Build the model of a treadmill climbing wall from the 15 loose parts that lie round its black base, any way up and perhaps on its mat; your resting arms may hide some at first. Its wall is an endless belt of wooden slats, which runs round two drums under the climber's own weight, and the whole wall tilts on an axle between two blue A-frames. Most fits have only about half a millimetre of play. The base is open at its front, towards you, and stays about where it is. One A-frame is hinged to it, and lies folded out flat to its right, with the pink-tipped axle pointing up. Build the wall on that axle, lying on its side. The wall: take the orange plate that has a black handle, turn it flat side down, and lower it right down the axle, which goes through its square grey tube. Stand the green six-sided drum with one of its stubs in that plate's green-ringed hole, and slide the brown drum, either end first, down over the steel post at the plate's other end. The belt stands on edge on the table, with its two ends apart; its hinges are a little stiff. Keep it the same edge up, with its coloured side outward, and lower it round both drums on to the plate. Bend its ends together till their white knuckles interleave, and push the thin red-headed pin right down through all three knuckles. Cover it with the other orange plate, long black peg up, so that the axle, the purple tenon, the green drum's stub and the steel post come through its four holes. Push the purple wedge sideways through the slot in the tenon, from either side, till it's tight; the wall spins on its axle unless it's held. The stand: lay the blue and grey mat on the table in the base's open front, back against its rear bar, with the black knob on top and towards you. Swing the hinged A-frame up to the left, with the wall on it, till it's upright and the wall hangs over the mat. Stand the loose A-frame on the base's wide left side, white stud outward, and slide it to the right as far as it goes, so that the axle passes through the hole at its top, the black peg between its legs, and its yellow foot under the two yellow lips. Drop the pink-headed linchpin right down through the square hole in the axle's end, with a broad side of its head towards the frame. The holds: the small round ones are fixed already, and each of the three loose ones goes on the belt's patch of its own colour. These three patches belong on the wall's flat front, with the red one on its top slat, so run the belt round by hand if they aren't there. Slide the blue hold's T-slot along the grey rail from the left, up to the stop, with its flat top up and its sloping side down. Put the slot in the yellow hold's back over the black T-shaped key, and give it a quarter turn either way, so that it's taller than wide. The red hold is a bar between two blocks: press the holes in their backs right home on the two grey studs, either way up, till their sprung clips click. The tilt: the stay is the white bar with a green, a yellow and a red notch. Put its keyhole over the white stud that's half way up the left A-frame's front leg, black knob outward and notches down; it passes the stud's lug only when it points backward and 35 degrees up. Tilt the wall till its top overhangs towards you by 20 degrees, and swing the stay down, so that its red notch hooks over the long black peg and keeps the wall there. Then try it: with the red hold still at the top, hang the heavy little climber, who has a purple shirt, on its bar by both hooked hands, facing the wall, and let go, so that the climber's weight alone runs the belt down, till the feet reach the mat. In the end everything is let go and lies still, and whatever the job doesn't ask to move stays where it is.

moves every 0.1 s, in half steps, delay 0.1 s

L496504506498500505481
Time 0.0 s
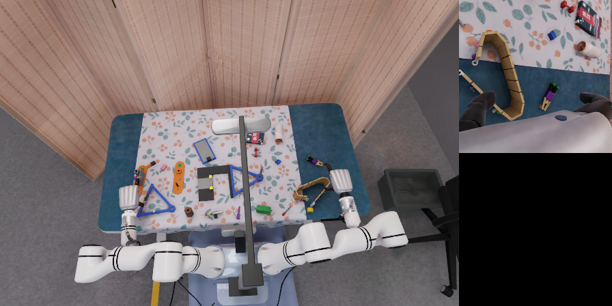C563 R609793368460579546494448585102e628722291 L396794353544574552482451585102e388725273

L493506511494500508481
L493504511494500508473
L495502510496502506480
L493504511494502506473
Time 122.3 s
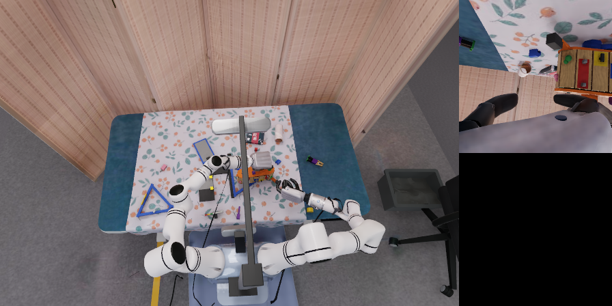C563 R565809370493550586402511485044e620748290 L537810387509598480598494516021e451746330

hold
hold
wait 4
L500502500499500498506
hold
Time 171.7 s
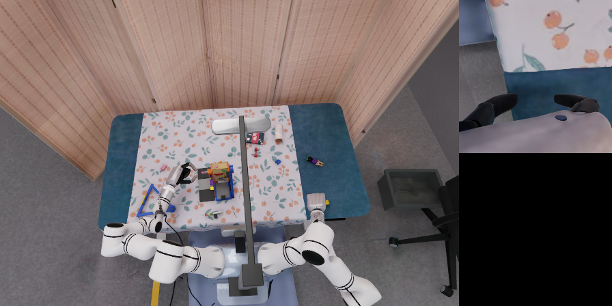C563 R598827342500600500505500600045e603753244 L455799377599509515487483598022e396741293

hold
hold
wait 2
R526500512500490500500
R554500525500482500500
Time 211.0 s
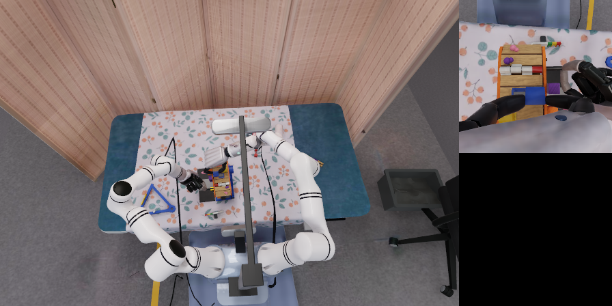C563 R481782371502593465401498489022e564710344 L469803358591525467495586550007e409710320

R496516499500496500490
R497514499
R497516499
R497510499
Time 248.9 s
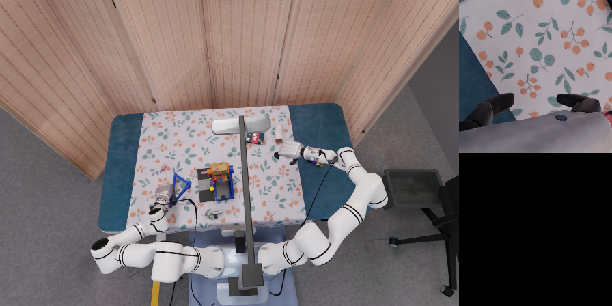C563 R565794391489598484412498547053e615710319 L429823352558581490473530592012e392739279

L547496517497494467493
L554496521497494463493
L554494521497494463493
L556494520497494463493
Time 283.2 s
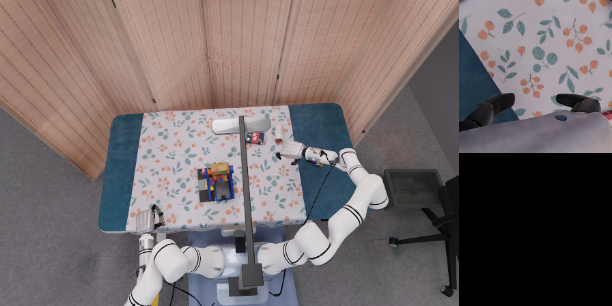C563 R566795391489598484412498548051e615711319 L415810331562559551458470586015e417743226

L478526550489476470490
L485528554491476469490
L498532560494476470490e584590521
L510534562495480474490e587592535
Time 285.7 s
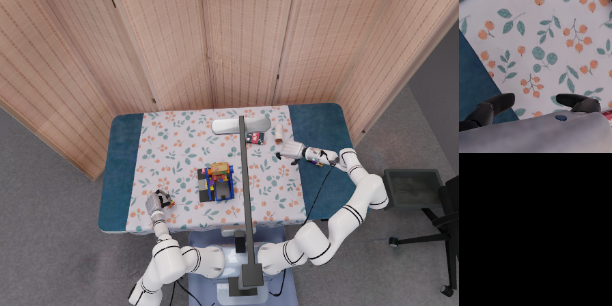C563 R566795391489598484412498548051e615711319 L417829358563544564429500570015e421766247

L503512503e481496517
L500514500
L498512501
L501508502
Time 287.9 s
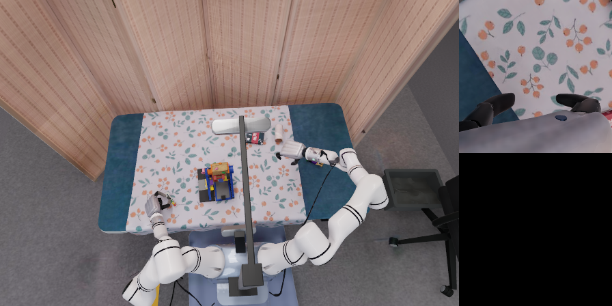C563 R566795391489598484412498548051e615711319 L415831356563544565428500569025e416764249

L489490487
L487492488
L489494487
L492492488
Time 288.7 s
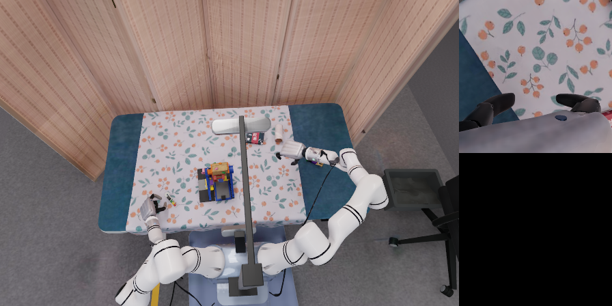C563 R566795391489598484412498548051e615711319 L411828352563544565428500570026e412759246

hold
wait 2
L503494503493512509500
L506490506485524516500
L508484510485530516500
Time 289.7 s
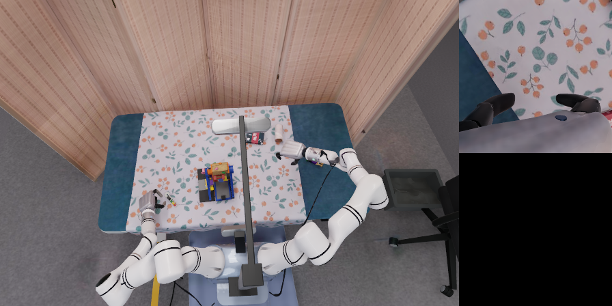C563 R566795391489598484412498548051e615711319 L412824353567564538450502587029e398746253

L501474504487532517505
L499474503489532517500
L501476502489534517500
L501482502491534516500
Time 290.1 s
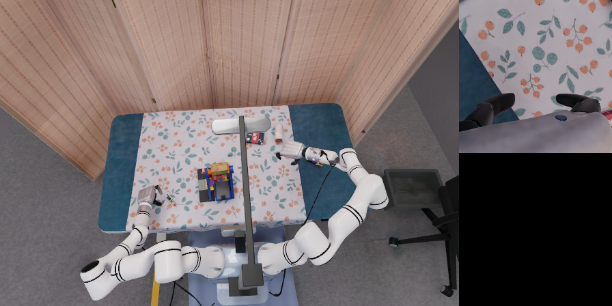C563 R566795391489598484412498548051e615711319 L412818354565574516471505596032e391732261

L501484502493534515500
L497490503493536517500
L496494506495536517500
L498502505497536516500
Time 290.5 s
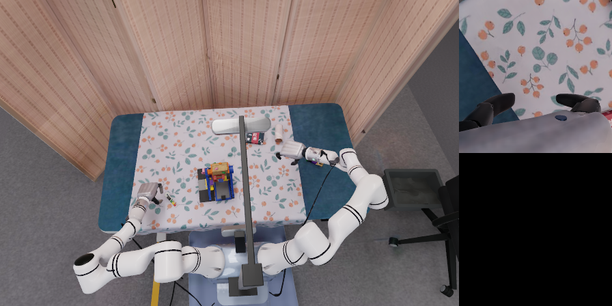C563 R566795391489598484412498548051e615711319 L412816354557582496495508600032e389726264

L499508503499536515500
L503516501501536515500
L503520503502536512500
L506524506503534509500e538592493
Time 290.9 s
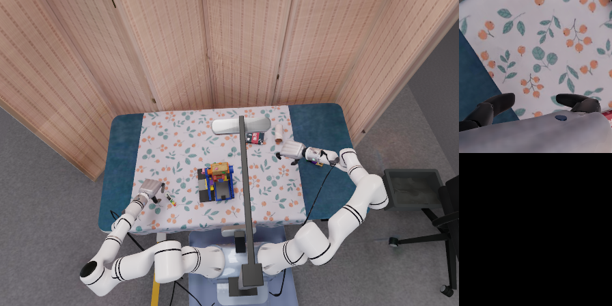C563 R566795391489598484412498548051e615711319 L412817355543589482521509597032e392736261

L509524507505534507500e533578509
L511524507506534506500
L517518511510530503500
L515510507506520500500
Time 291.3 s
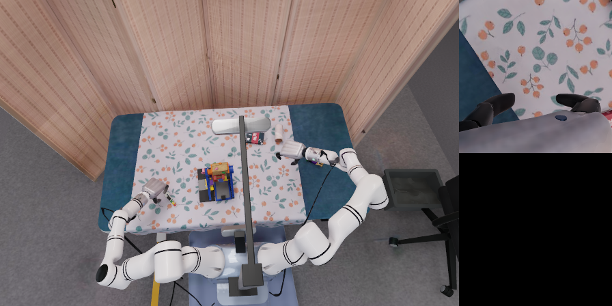C563 R566795391489598484412498548051e615711319 L412823356530593477545508589032e398750263

L513508508506518500500
L510508509508522506500
L513508508507520502500
L514506510511524502500
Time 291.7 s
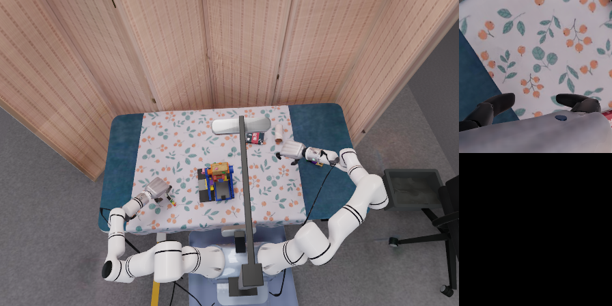C563 R566795391489598484412498548051e615711319 L414825358524595478558505582032e400754267

L514504510514526504500
L516500509509520501500
L510498505504508499500
L505498502
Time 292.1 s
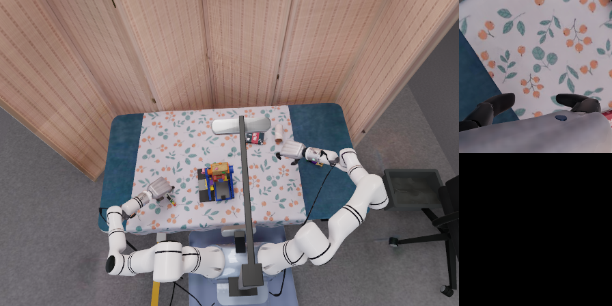C563 R566795391489598484412498548051e615711319 L416825359518597482569501572032e401756271

hold
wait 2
L505520496
L508540493
L511544490
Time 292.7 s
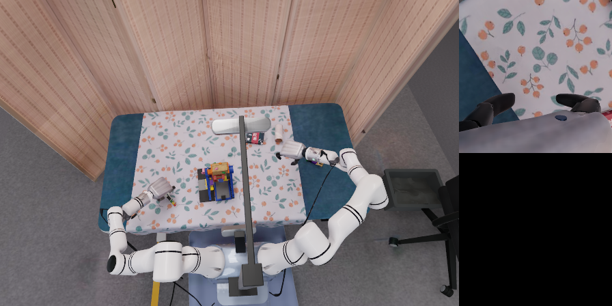C563 R566795391489598484412498548051e615711319 L416828359518597483569500572032e402757272

L512538492
L508524497497500499484
L505514502497500499484
L503506503500502500475
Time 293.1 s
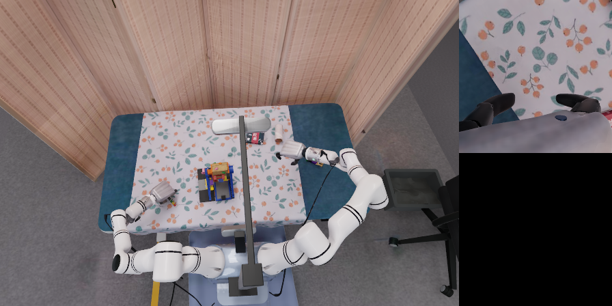C563 R566795391489598484412498548051e615711319 L417834358519597482569500572026e404760273

L504502501500502500483
L503498501500500500492
L503498501500500500492
L500502500500500500492
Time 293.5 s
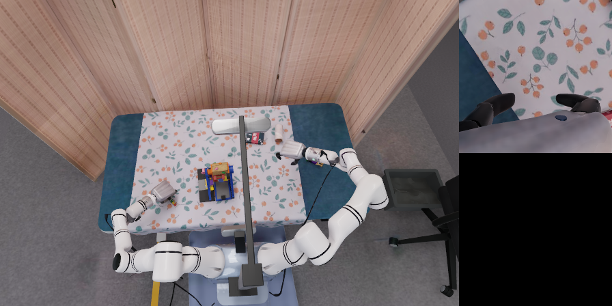C563 R566795391489598484412498548051e615711319 L418834358519597482570500572013e404760273

L499484498
L502466499
L496458501
L493460498
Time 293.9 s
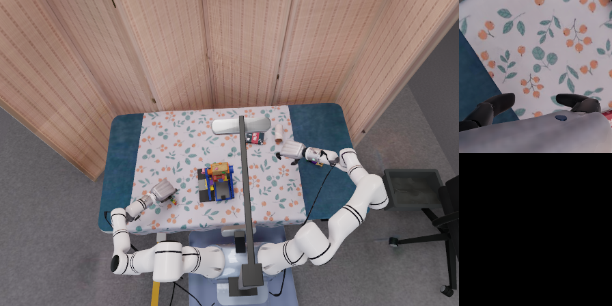C563 R566795391489598484412498548051e615711319 L419830358520596482570499572013e403759272

L496476499
L496494499
L497500497
hold
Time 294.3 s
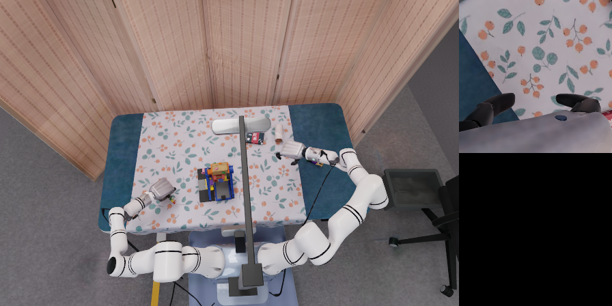C563 R566795391489598484412498548051e615711319 L418826358519597482570500572013e402757270

hold
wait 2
L508496504490490491492
L517494507481480483492
L521492512481478481492
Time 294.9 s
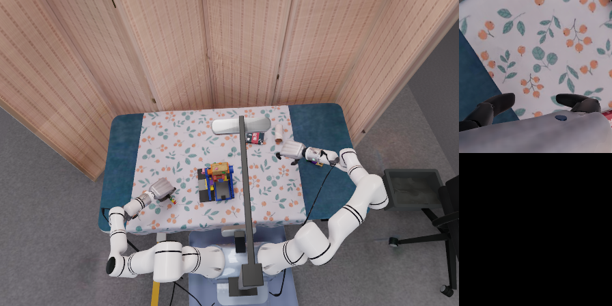C563 R566795391489598484412498548051e615711319 L419826358525594478565501576013e401756270

L523492511481478481492
L521492512479476482492
L520492510479478482492
L520492510481478481492
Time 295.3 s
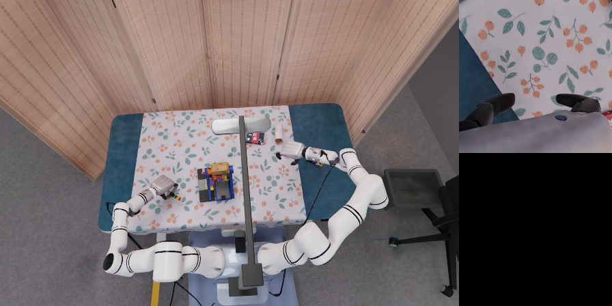C563 R566795391489598484412498548051e615711319 L424824360544584469551505586013e399753272

L522492509481478481492
L520492510479478482492
L520492510479478482492
L521492512481478481492
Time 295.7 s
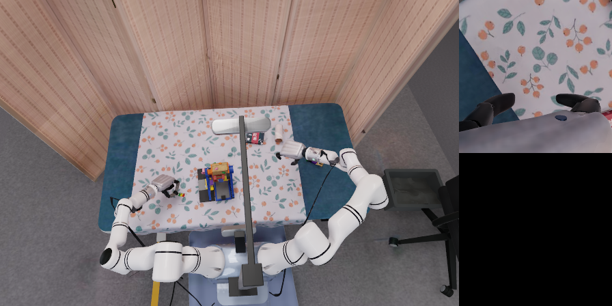C563 R566795391489598484412498548051e615711319 L429822361562570466536513592013e397750275

L522492509480478480492
L522492509478478480492
L522492509479478482492
L523492511481476481492e497492516
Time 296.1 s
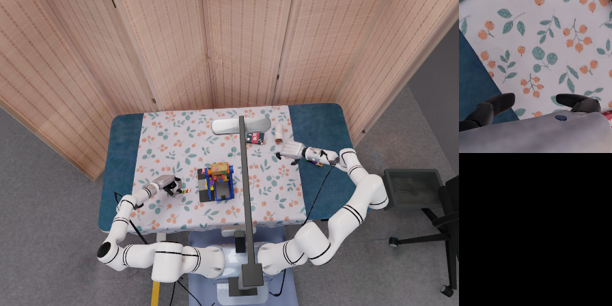C563 R566795391489598484412498548051e615711319 L433821363578554468522524595013e395746279

L522492509480478480492e499494515
L522494507479478482492
L522492509478478480492
L522492509481478481492
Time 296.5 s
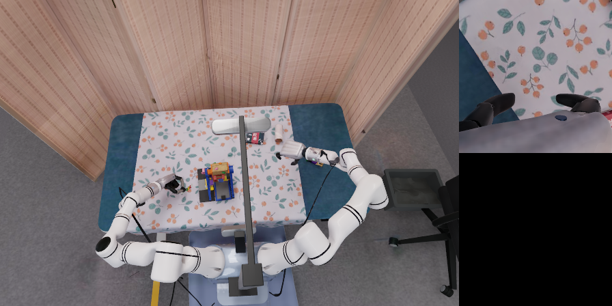C563 R566795391489598484412498548051e615711319 L438819365590536477509537592013e394743282

L522492509478476480492
L524492506478478480492
L524490508480478480492e502494516
L522492509481478481492
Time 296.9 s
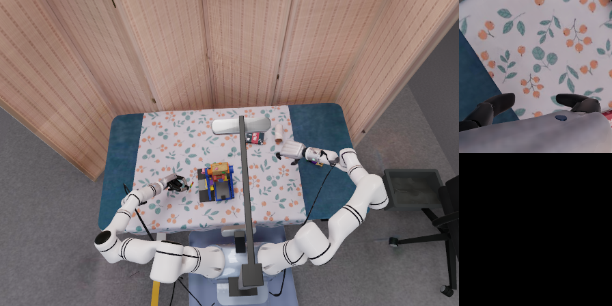C563 R566795391489598484412498548051e615711319 L442817366598518490499551586013e394740286

L524494506479480482492
L525492506478480480492
L524492508480478480492
L524492508480476480492
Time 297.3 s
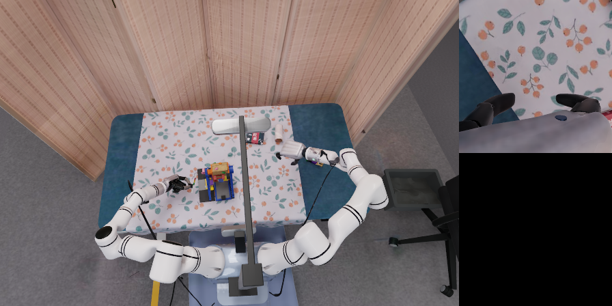C563 R566795391489598484412498548051e615711319 L447816368600503505494565576013e394738290

L524490508478476480492
L524490508478478480492
L524492506480480480492e503498509
L516496503489488487492e503504503
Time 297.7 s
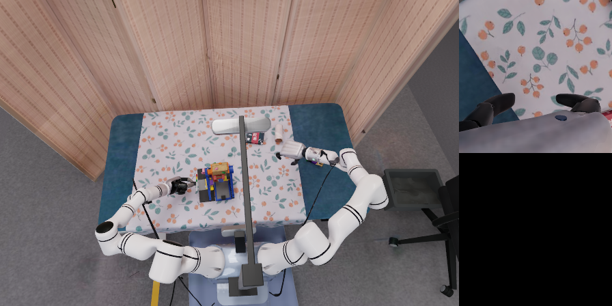C563 R566795391489598484412498548051e615711319 L451814370596490524492578563013e394736293

L517498500496496495492
L518498502497496497492
L518498502
L514498504497498499492
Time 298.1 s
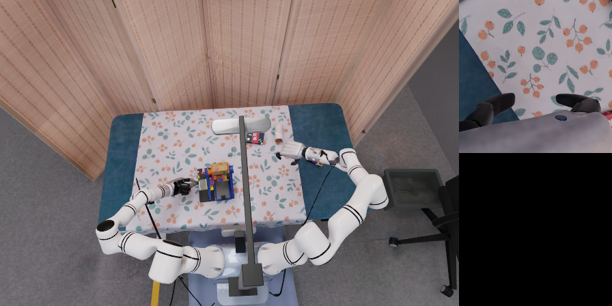C563 R566795391489598484412498548051e615711319 L455814370594486530493581559013e394735294

L517498505497498497492
L516498503499498496492
L511498502
L509500501
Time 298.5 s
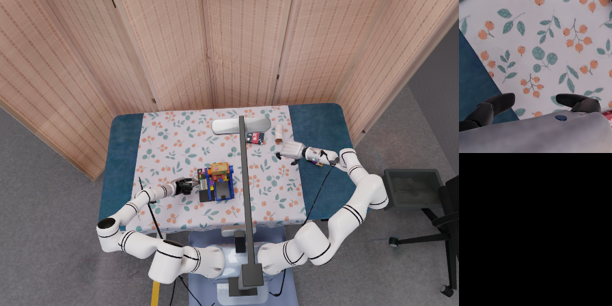C563 R566795391489598484412498548051e615711319 L457814370594486532493582557013e394735295

L504500501
L504498501
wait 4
L506502500499500503492
L510504499
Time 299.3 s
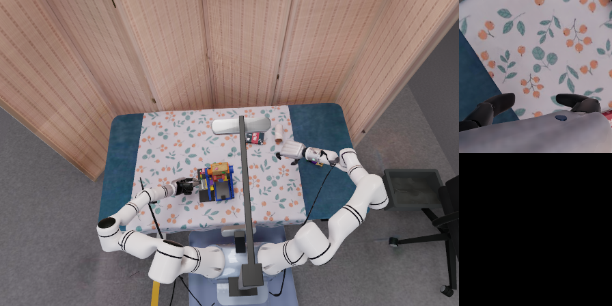C563 R566795391489598484412498548051e615711319 L458814370593485532493582557013e395734296

L508502499
L504502501
hold
L502500499
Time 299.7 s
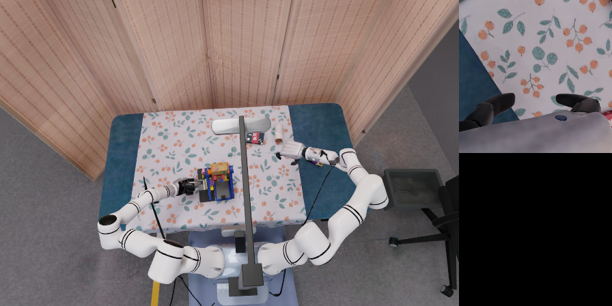C563 R566795391489598484412498548051e615711319 L460814370594486532493582556013e395733298

L503500501
L504500501
L504500501
L504500501
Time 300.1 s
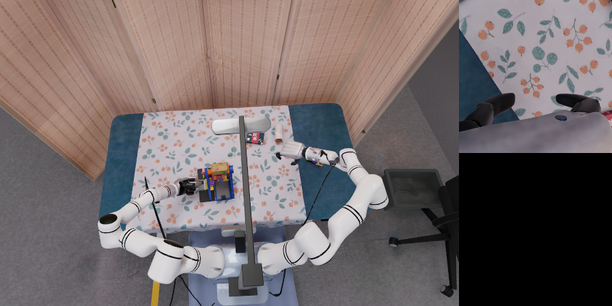C563 R566795391489598484412498548051e615711319 L461814370594486532493582556013e395733298

L503500501
L503500501
L503500501
L504498501
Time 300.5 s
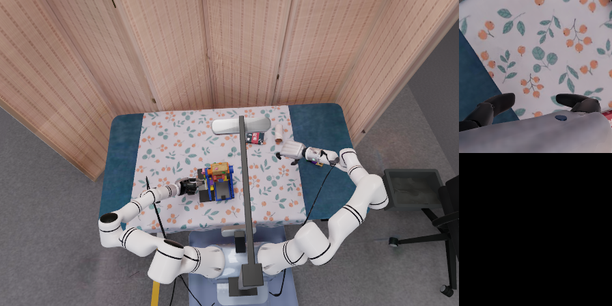C563 R566795391489598484412498548051e615711319 L462814370594486532493582556013e396732299

L504500501
L504500501
hold
L503500501
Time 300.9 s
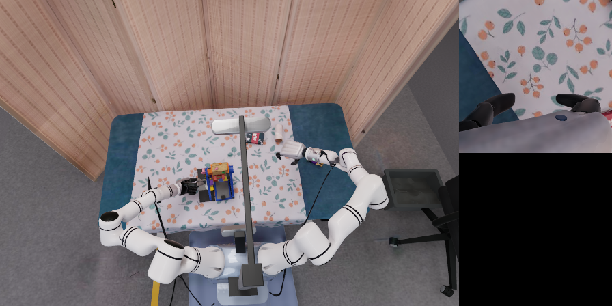C563 R566795391489598484412498548051e615711319 L463814371594486532493582556013e396732300

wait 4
L499498498
L497498499
hold
hold
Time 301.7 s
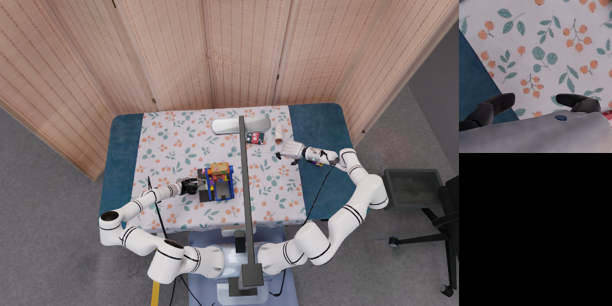C563 R566795391489598484412498548051e615710319 L463814371594486532493582557013e396732300

hold
R472492493498492501500 L498500501494500500492
R445482483496486499500 L498502501489500498492
R429476479496482499500 L500502500487500498492
R459486487497488499500 L502500499491500499492
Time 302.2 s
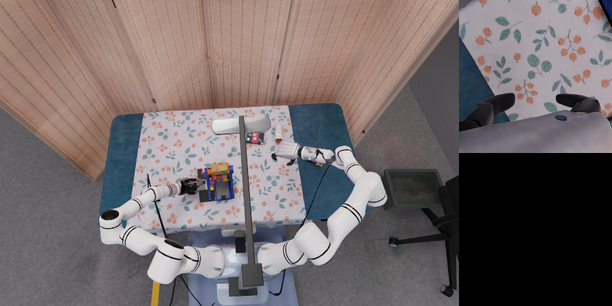C563 R558792389490598481410498543051e613709321 L463814371594487533493585552013e396731302

R462488488498488501500 L501500502491500499492
R447484483496486499500 L500502500489500498492
R431476478496482499500 L503502501487502498492
R457486488497488499500 L504502501491500499492
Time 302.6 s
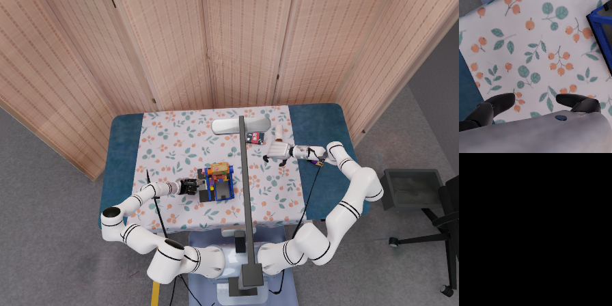C563 R548789385491597478406499534051e610706324 L462815371593489534494589546013e397730304

R460488489497490499494 L504500501493500498492
R447484483496486499494 L500502500489500498492
R431478478496482501500 L503502501487500498492
R459488487498488501500 L504500501491500499492
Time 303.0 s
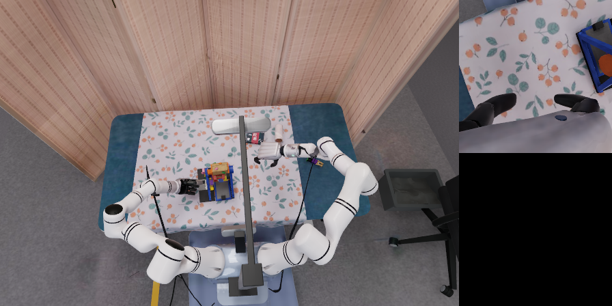C563 R537786382494597475403500526047e605703328 L462815371593491535494592540013e399730306

R459488487497488499500 L503502501491502499492
R447484483496486499500 L503502501489500498492
R429478479494482502500 L504502501489500498492
R459488485496488499500 L504502499491500499492
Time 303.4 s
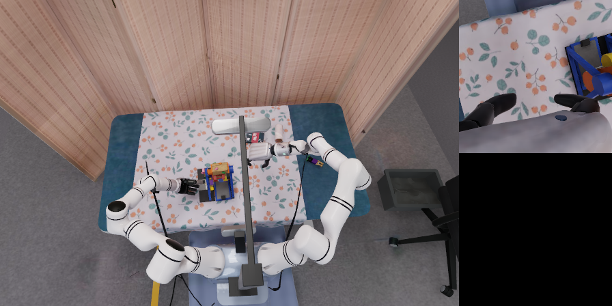C563 R527782379496596471401500516047e600701332 L462815372593493535495594533013e401730309

R459488487497488499500 L503500501491500499492
R448484485497486499500 L503502501489500498492
R431478478496482501500 L503502501486500496492
R457488486498488501500 L504500499490502497492
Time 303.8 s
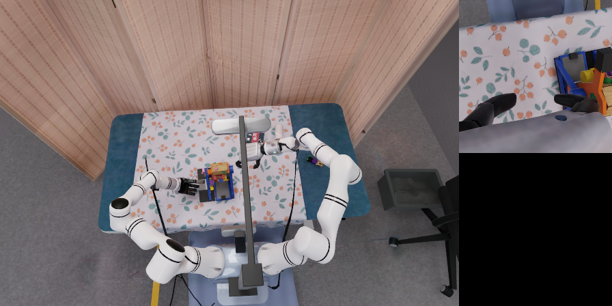C563 R516779376499595468400501507046e593700335 L462816372593494536496597526013e403731312

R459490487497490499494 L504500499
R446484485496486499494 L504500499
R431478478494482502500 L504500499
R459488485497488499500 L504500499
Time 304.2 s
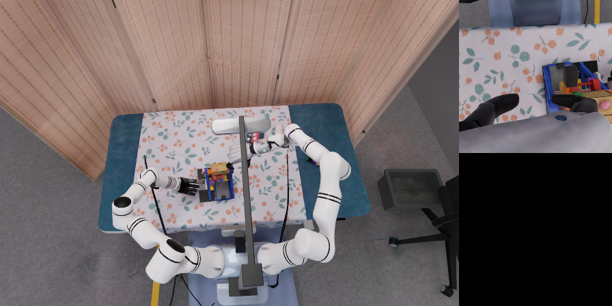C563 R506775373501594466400500498040e585700339 L462816372593495536497597523013e404731313

R461504480497488499500
R455514476496488499500
R460512476496490499500
R484522485
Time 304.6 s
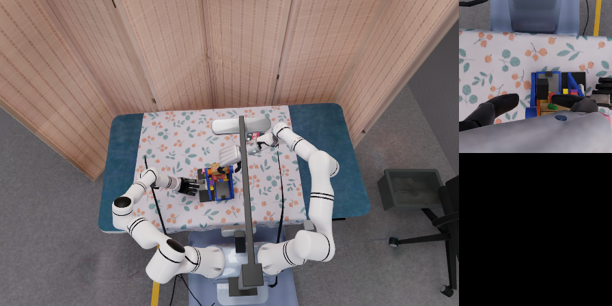C563 R497776368504593463401500490040e577702341 L462816372593495536497597523013e404731313

R498530488
R502528489
R502518493500500500480
R501512496500500500480
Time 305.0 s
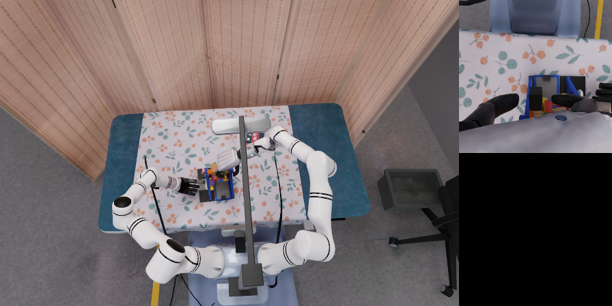C563 R496780366505593463401501488033e576704342 L462816372593495536497597523013e404732313

R501508497500500500478
R502504499500500500485
R502502499500500500489
R500502500500500500489
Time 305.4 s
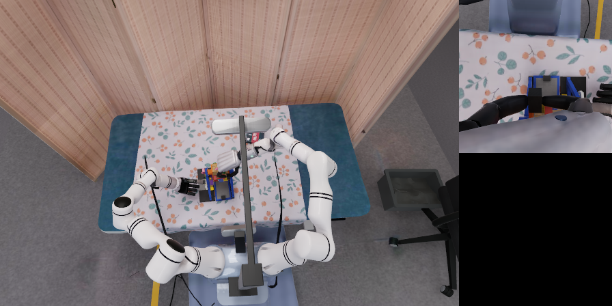C563 R496781366505593463401501488015e577705342 L462816372593495536497597523013e404732313

R500502500500500500489
R502506495509500501490
R503510490516500503490
R502506495511500500490
R502506495509500501490
R502510493513500502490
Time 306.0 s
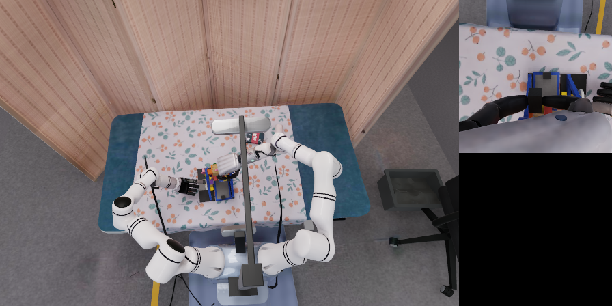C563 R496783364504596471401500488015e581704341 L462816372593495536497597523013e404732313

R502508495511502500490
R502506495513502500490
R502510493515500501490
R503506497511500502490
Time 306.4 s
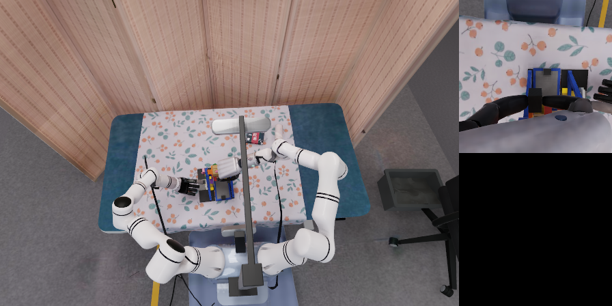C563 R496785363503598480401500488015e585703339 L462816372593495536497597523013e404732313

hold
hold
hold
hold
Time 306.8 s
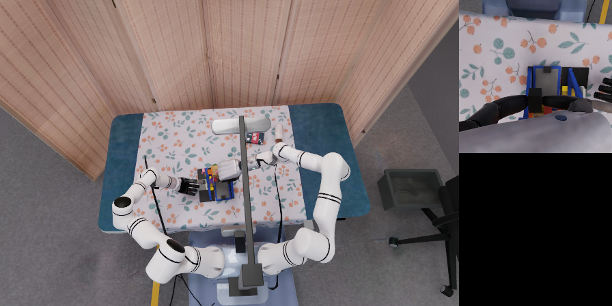C563 R496785362502599483401500488015e587703339 L462816372593495536497597523013e405732314

hold
R500500500 L500500500494500500492
L501502502487500498492
L501504502482500498492
L501504502482500498492
L500502500489500500514
